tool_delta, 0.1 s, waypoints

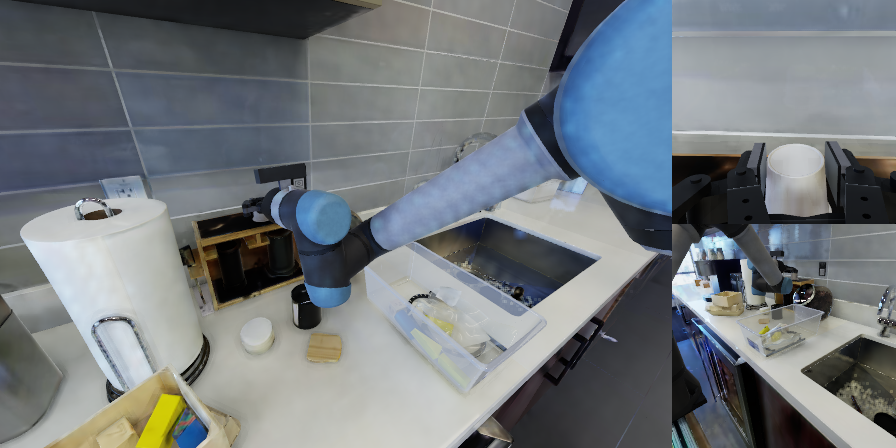R -170 221 555, -56 23 80, 82 0 58, 35. Camera 636, 1 45 89, 100 -2 0

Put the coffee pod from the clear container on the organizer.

R503499502500501500465
